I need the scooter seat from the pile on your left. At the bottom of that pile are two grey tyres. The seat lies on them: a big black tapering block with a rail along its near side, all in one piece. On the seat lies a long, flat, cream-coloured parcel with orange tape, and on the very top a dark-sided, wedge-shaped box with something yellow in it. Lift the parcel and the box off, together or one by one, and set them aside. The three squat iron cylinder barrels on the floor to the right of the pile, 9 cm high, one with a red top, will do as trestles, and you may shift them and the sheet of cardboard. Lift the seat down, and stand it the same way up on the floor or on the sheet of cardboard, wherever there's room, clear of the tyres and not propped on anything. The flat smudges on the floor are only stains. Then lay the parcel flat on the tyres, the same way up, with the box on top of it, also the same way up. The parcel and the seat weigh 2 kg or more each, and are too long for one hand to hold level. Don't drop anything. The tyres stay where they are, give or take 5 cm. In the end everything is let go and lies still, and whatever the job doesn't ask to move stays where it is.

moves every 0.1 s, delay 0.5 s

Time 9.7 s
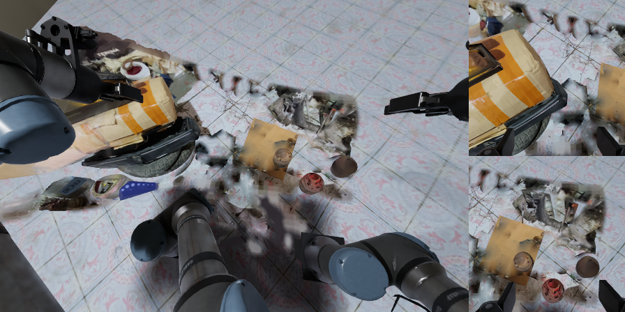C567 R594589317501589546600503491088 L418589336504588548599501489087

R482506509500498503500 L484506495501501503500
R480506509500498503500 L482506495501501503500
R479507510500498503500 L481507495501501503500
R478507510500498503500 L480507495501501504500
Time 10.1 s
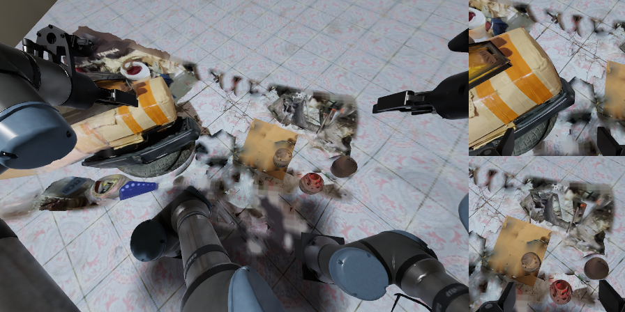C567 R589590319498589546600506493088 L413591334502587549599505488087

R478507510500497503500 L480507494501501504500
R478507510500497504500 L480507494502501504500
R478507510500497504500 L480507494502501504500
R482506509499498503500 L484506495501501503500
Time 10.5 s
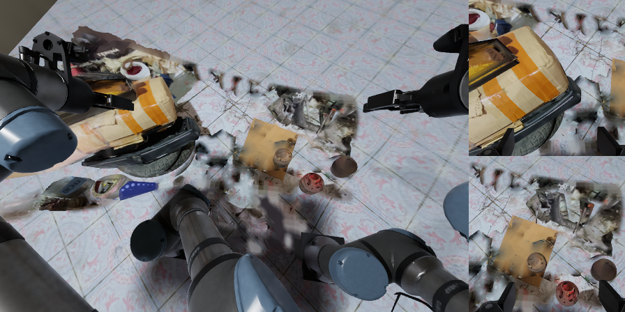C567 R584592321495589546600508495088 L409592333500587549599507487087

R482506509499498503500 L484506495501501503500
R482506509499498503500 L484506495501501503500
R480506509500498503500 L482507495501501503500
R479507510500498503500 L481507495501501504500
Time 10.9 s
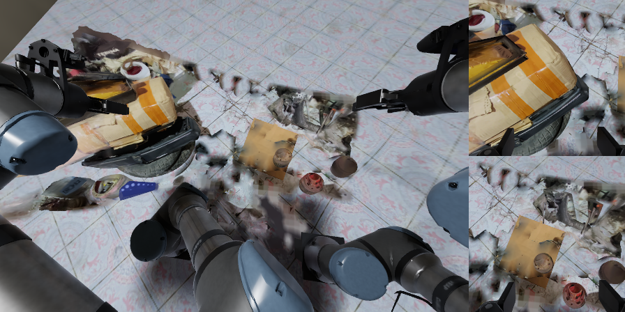C567 R580593323492588546599511497088 L405594332498587550599510487087

R478507510500498503500 L480507495501501504500
R478507510500498504500 L480507494502501504500
R478507510499498504500 L480507494502501504500
R478507511499497504500 L480507494502501504500
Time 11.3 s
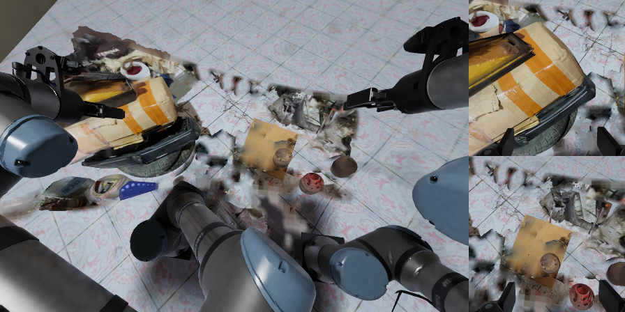C567 R575595325489588545599513499088 L401595331496586551598513486087

R482506509499498503500 L484506495501501503500
R482506509500498503500 L484506496501501504500
R482506509500498503500 L483506495501501504500
R480506509500498503500 L482506495501501504500
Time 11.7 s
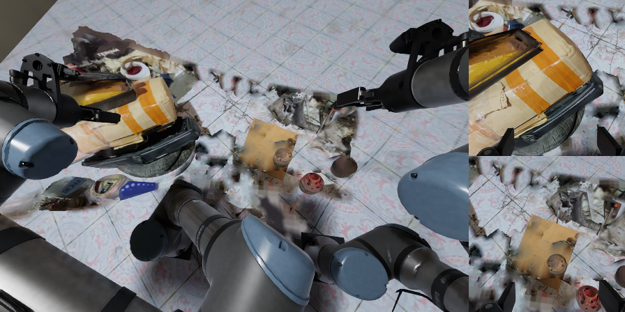C567 R570596328486588545599516500088 L396597329494585552598516485087

R479506510500498503500 L481507495501501504500
R478507510499497503500 L480507494501501504500
R478507510499497504500 L480507494501501504500
R478507510499497504500 L480507494501501504500
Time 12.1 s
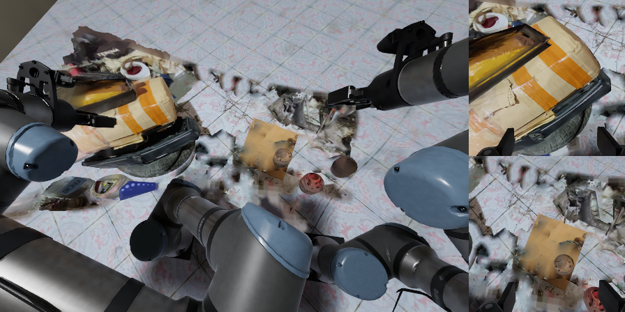C567 R565598330482588544598519502088 L392599328491585553597520485087

R478507510500498504500 L480507494501501504500
R482506508500498503500 L484506496501501504500
R482506508500498503500 L484506496501501504500
R481506509500498503500 L483506495501501504500
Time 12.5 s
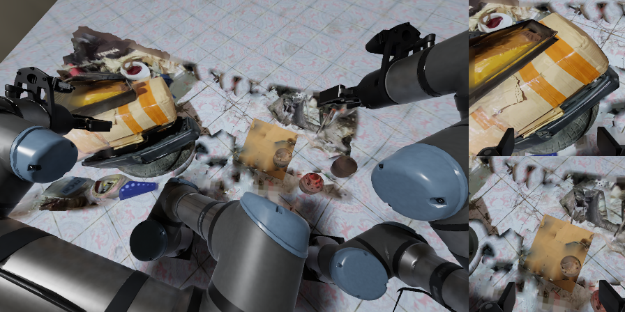C567 R561599332479588544598521504088 L388600327489584553596523484087

R480506509499498503500 L482506495501501504500
R479506510499498503500 L481507494501501504500
R478507510499498504500 L480507494501501504500
R478506511499498504500 L480507494501501504500
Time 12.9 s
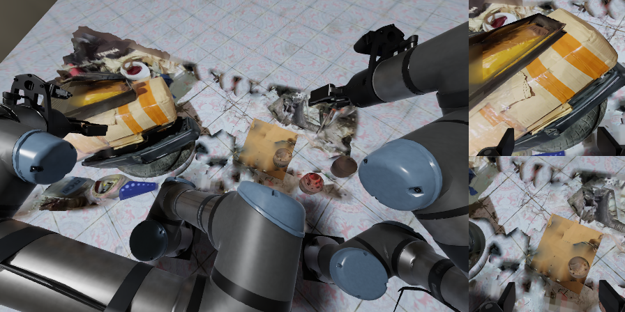C567 R556601334476587543597524506088 L383602325487583554595526483087

R478506511500497504500 L480507494501501504500
R478506511500497504500 L479507494502501505500
R482504509500498503500 L483506496501501504500
R482505508500498503500 L483506496501501504500
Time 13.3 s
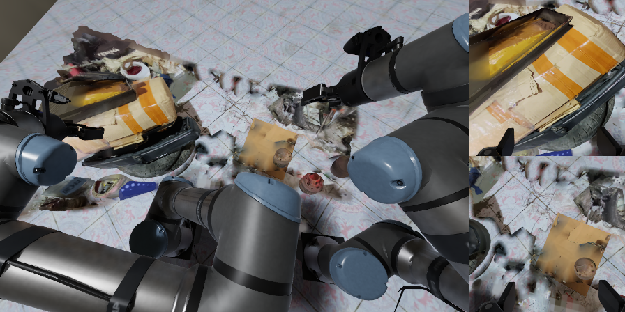C567 R551603337473587541596527508088 L378604324484582555594530483087

R481505508499498503500 L483506495501501504500
R480505509499498503500 L482507495501501504500
R479506510499498504500 L481507494501501504500
R478505511500498504500 L480508494501500504500
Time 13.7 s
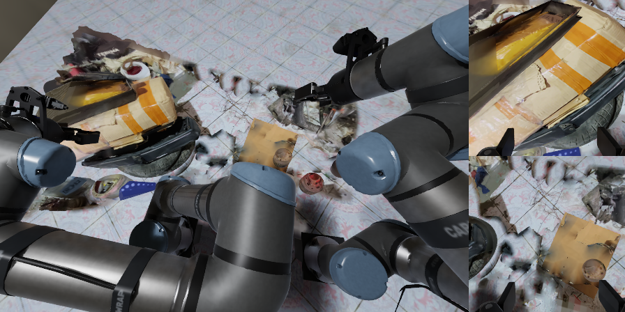C567 R546604339469586541595530509088 L374605322482581555593533482087

R478505511500497504500 L480508494501500504500
R477505511500497504500 L480508494501501504500
R477505511500497504500 L480508494501501504500
R481504509500498503500 L483506496501501504500
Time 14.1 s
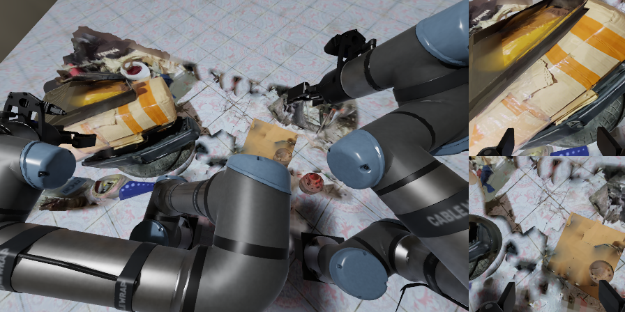C567 R541606341466586539594532511088 L369606321479580556591537482087

R482504509499498503500 L483506496501501504500
R481504509499498504500 L483506495501501504500
R480505509499498504500 L482507495501501504500
R479505510499498504500 L481507494501501504500
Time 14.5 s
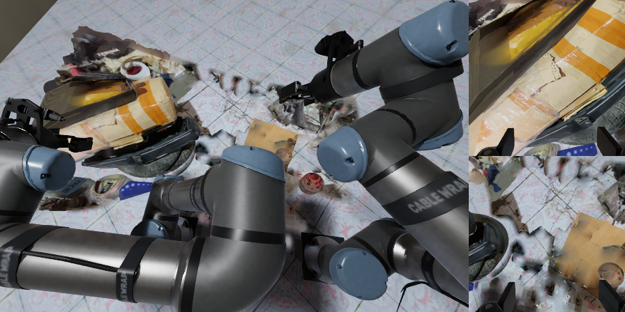C567 R536607343463585538593535512088 L365608320477579557590539482087

R478505510499498504500 L480507494501501504500
R478505511500498504500 L480507494501501505500
R477505511500497504500 L479507494501501505500
R477505511500497504500 L479508494501501505500
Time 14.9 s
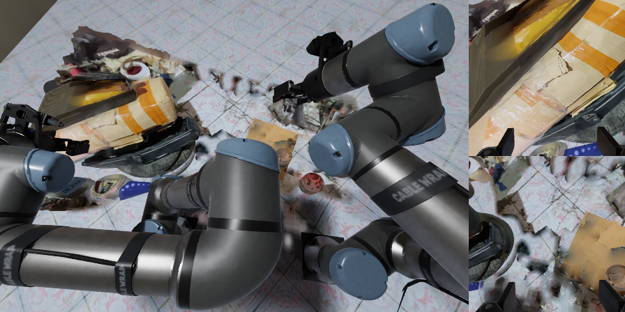C567 R531609345460584537592538514088 L361610318475578558588543481087

R482504509500498504500 L483506495501500504500
R482504509499498504500 L484506495501500504500
R481504509499498504500 L484506495501500504500
R480504509499498504500 L482507495501501504500
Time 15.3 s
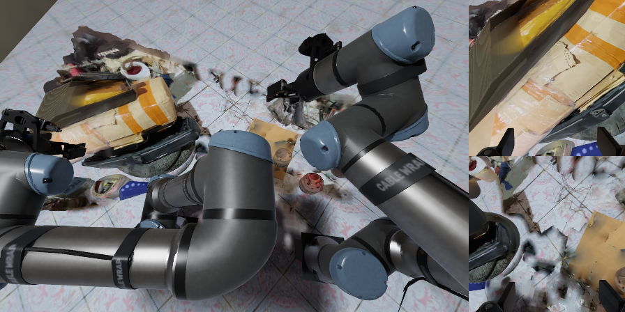C567 R526611347456583535590541515088 L356611317472576559586547481087

R478505510499497504500 L481507495501501504500
R478505510499497504500 L480508495501501504500
R477505511499497504500 L480508494501501505500
R477505511499497504500 L480508494501501505500
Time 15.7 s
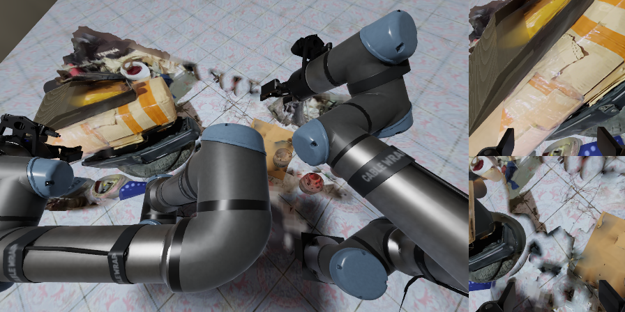C567 R522612350453582534588544517088 L352613315469575559585550481087

R477505511499498504500 L480508494501501505500
R482504509500498503500 L484506495501501504500
R482504509500498504500 L483506495501501504500
R482504509499498504500 L483506495501501504500
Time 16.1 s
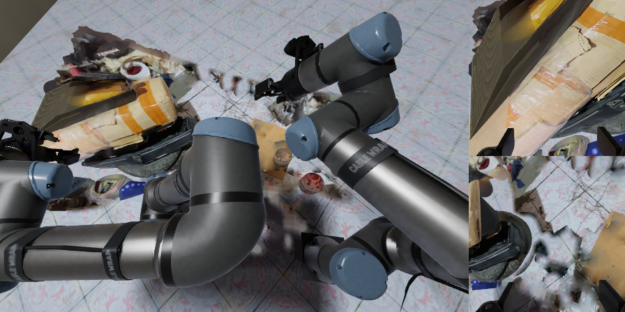C567 R517613352450580532587547518088 L347614314467573560583553480087

R480505509499498504500 L482506495501501504500
R479505510499498504500 L481507495501501504500
R478505510499498504500 L480507494501501504500
R477506511499497504500 L480508494501501505500
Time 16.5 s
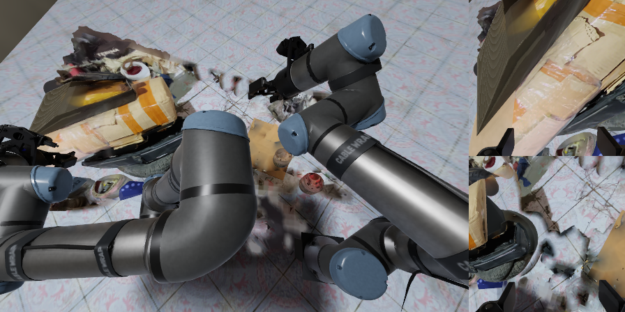C567 R512615354447579530585549520088 L343616313465571561580556480087

R477506511499497504500 L480508494501501505500
R477506511499497505500 L480508494501500505500
R481504509499498504500 L484506495500500504500
R482504509499498504500 L484506495500500504500
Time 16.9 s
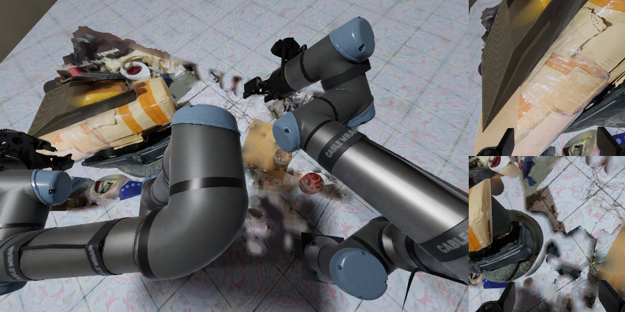C567 R507616356444578529583552521088 L338617311463570562578559480087

R481504509499498504500 L483506495500501504500
R480505509499498504500 L482506495501501504500
R479505510499498504500 L481507494501501505500
R478505510499497504500 L480507494501501505500
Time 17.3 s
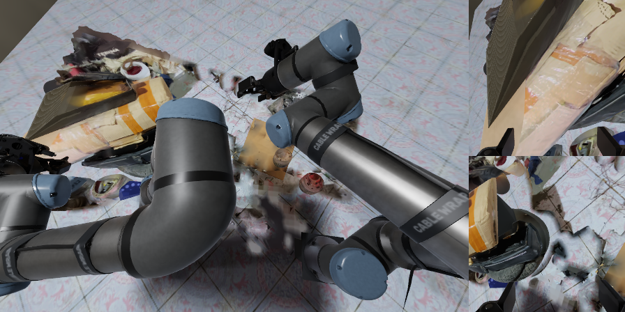C567 R503618358441576527581555522088 L334619310461568562576562480087

R477505510499497504500 L480507494501501505500
R477505511499497504500 L480507494501501505500
R477506511499497504500 L480508494501501505500
R482504509499498504500 L484506495501501504500
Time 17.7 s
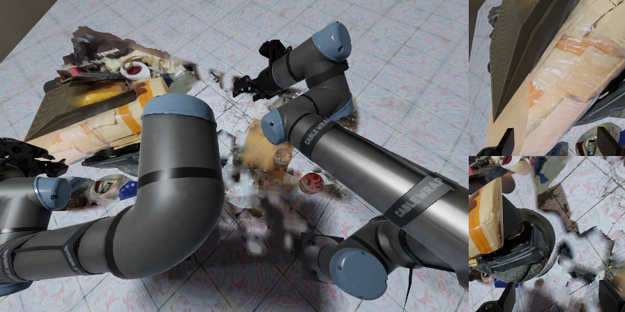C567 R498619360438575525579558523088 L330620309459566562573565479087

R482505509499498504500 L484506495501501504500
R481504509499498504500 L484506495501500504500
R480505509499498504500 L482507495501500504500
R478505510499498504500 L481507495501500505500
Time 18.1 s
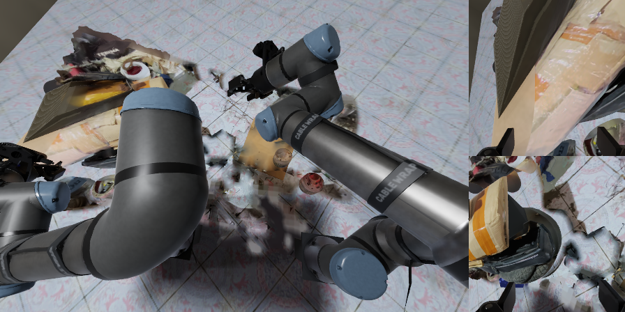C567 R492621363435573523576561524088 L325622307456564563570568479087

R478506510499497504500 L480507494501501505500
R477506510499497504500 L480507494501501505500
R477506510498497505500 L480507494500501505500
R477506510498497505500 L480508494500501505500
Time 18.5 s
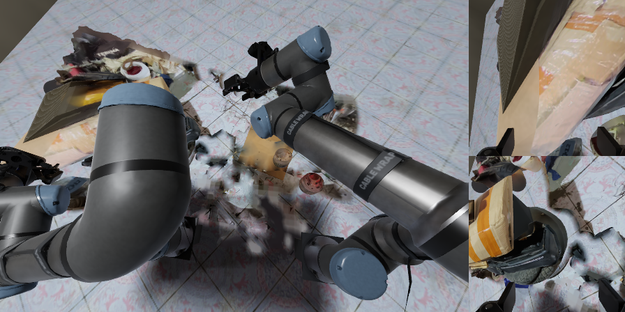C567 R488622365432571521574563525088 L321624306454562564568571479087

R482504509499498504500 L484506495500501504500
R482504509499498504500 L484506495501501504500
R482504509499498504500 L484506495501501504500
R480505509499498504500 L483507495501501504500
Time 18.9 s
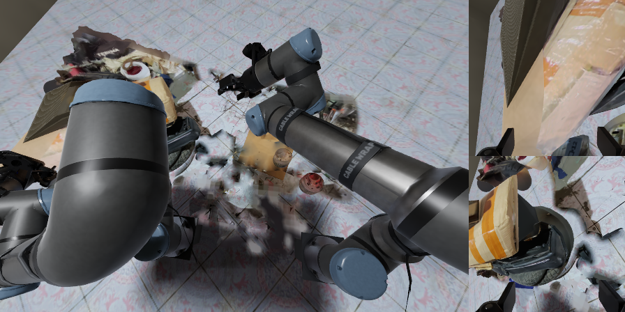C567 R484624367430569519571565525088 L317625305453560565565573480087

R479505510499497504500 L481507495501501505500
R478506510499497504500 L481507494501501505500
R477506510498497504500 L480507494501501505500
R477506510498497504500 L480507494501501505500
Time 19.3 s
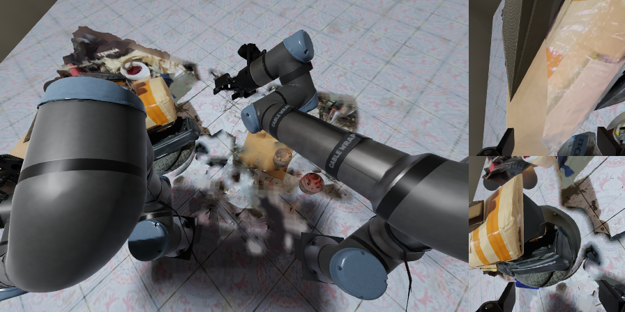C567 R479625369427567516568568526088 L312627303451558565562576479087

R477506511498497504500 L480507494501501505500
R482505509499498504500 L484505495500500504500
R482505509499498504500 L483505495500500504500
R481505509499498504500 L483505495500500505500
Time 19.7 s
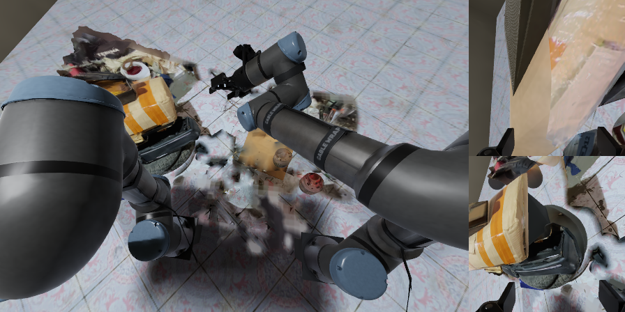C567 R474626371425564514566571526088 L308628302449556566559578479087

R480505509499498504500 L482506495501501505500
R478505510499498504500 L481506495501501505500
R478505510498497504500 L480506494501501505500
R477506510498497504500 L480506494501501505500
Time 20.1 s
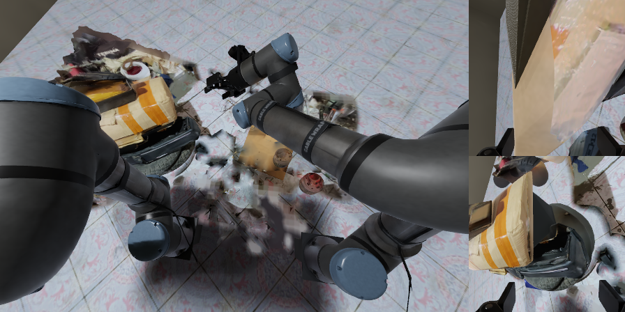C567 R469628373422562511562573527088 L303630301447553566555581479087

R477506510498497505500 L479506494501501505500
R477506510498497505500 L479507494501501506500
R482505508499498504500 L483505495501501505500
R482505508499498504500 L483505495501501505500
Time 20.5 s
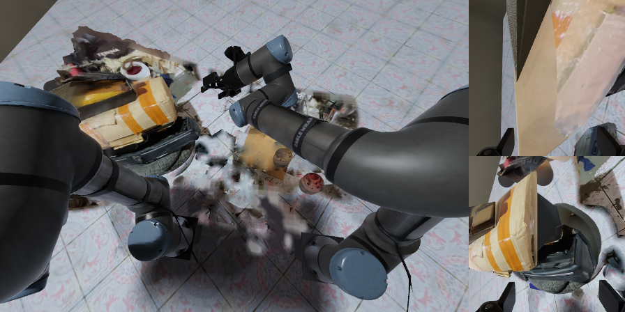C567 R464629375420560509560575527088 L300632300446551567552583479087

R482505509499498504500 L483505495500500504500
R480505509499498504500 L482506495500500505500
R479506510498497504500 L481506495500500505500
R478506510498497504500 L480506495501501505500
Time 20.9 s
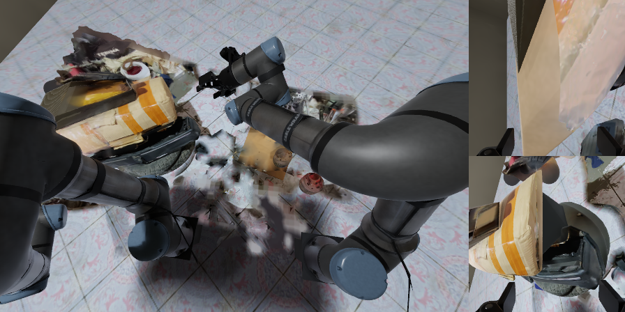C567 R459631378418557506556578527088 L294633298444548568548585480087

R478506510498497504500 L480506495501501505500
R477506510498497504500 L480507495501501505500
R477506510499497504500 L480507494501501505500
R482505508499498504500 L483505495501501504500
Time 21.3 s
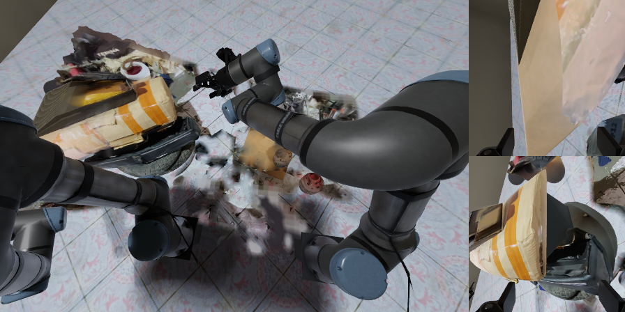C567 R454632380416554504553580527088 L290635297443546568545587479087

R482505508499498504500 L483505496501501504500
R482505509499498504500 L483505496501501504500
R480506509498498504500 L482506496501501505500
R479506510498497504500 L481506496501500505500
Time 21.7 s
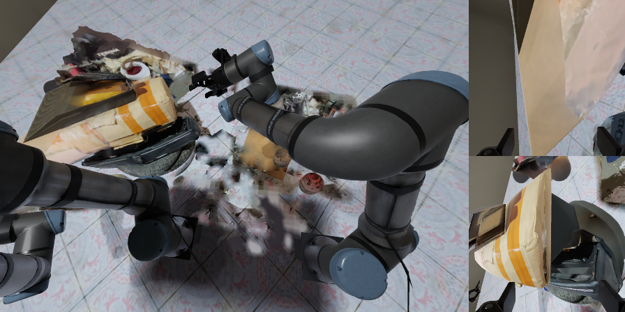C567 R449634382414551501550582527088 L286636296441543569541589480087

R478506510498497504500 L480507495501500505500
R478506510498497504500 L480507495501500505500
R477506510498497504500 L479507495501501505500
R477507510498497505500 L479507496501501505500
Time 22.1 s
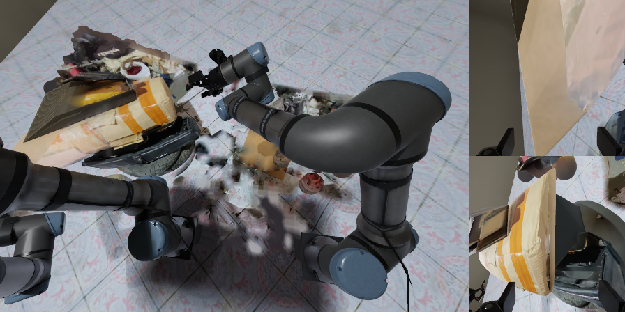C567 R445635384413549499547584527088 L282638295440540570538590480087

R482505508499498504500 L483505497500501504500
R482505508499498504500 L484505497501501505500
R482505508499498504500 L483505498501500505500
R480506509499498504500 L482506499501500505500
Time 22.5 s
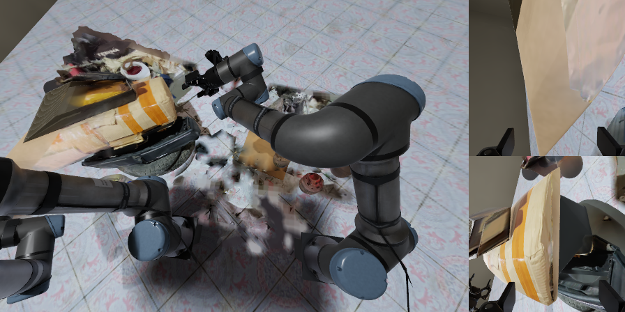C567 R440637386411546496543586527088 L277639294439537570534592481087

R479506509498497504500 L481506499501500505500
R479506509498497504500 L481506500501501505500
R479506509498497504500 L481506500501501505500
R481506508498498504500 L482506500501501504500
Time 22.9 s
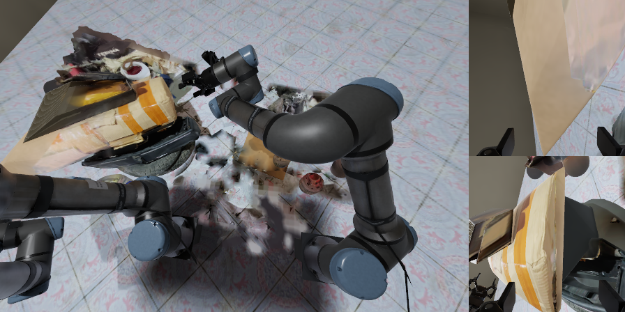C567 R435638388410543494540588526088 L273641293438534571530593481087

R482506508498498503500 L484505500501501504500
R484505507499498503500 L485505500501501504500
R485505506499498503500 L487504500501500503500
R487504506499498503500 L488504500501500503500
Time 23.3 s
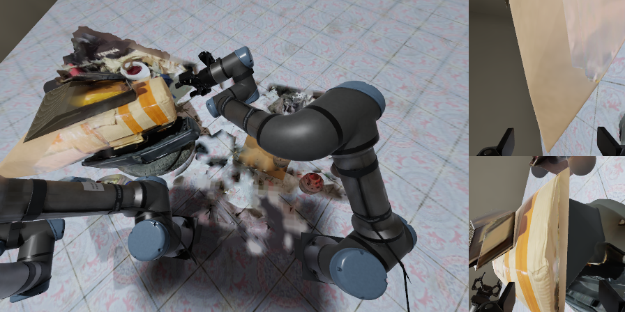C567 R430639390408539491536590526088 L268642292437531571526595481087

R488504505499498502500 L489504501
R489503505 L490503501500500503500
R490503504499499502500 L491503502
R491503504 L492503502
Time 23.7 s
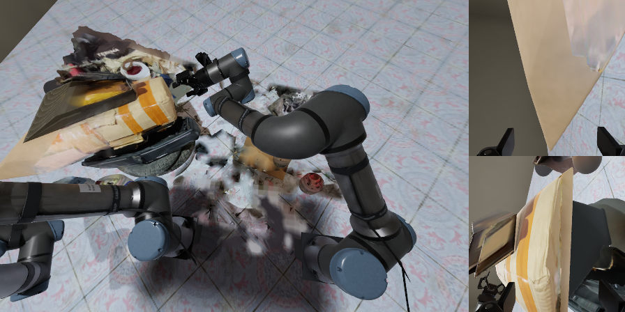C567 R427640392408537489534591525088 L265643292436529571523596482087

R492503503 L492503501500500502500
R492502503499499502500 L493502501
R493502503 L494502501
R494502502 L494502501501500501500
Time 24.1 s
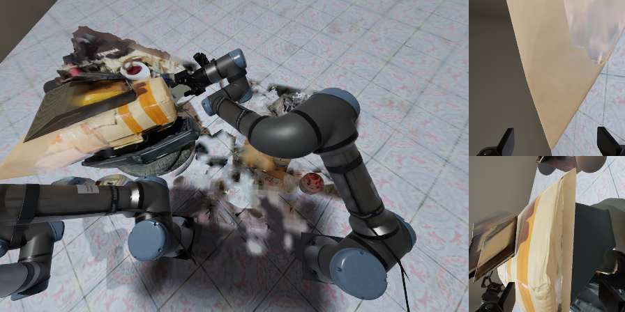C567 R423641393407535488531592525088 L262644292436527572520596482087

R494502502 L495502501
R495502502 L495502501
R495502502 L496501501501501501500
R495502502500499501500 L496501501
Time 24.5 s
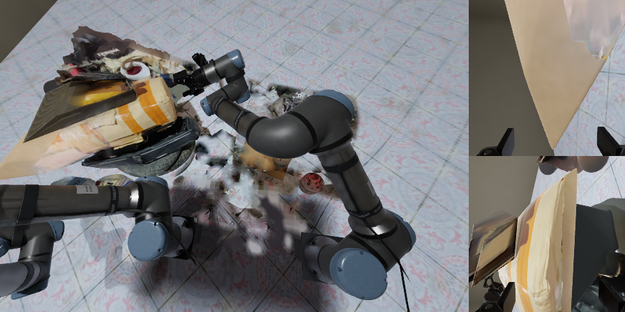C567 R422642394407534487530592524088 L260644293435526572519597482087

R495502502 L496501501
R496501501 L496501501500500501500
R496501501 L496501501
R496501501 L497501501
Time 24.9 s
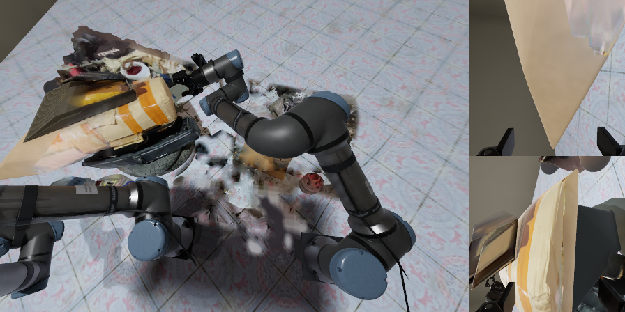C567 R420642395407533486529592524088 L259645293435525572518597483087

R496502501499499501500 L496502501500500501500
R495502502 L496502501
R495502502 L496502501
R496501501 L497501501
